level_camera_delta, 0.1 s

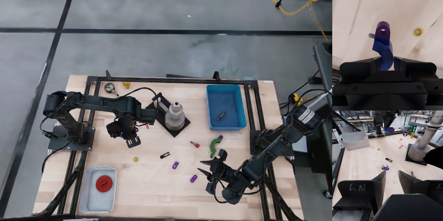R 159 905 152, -77 51 37, 43 -1 90, 27. L -174 897 294, -19 97 -14, 43 -4 -90, 19. Camera 1031, 1 91 42, 100 -1 0

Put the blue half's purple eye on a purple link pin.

R509501496500501498499 L500488500500500497481
